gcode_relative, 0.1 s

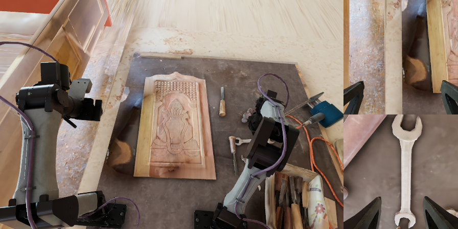R 378 -414 61, 3 -20 -98, -99 -16 0, 50. L 276 274 307, 47 0 -88, 0 -100 0, 90. Camera -90 -30 874, 55 2 -83, 7 -100 3

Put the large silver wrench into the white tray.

T1 G91 G1 X-0.7 Y-0.4 Z-1.0 A0.0 B0.0 C0.0 S50.0
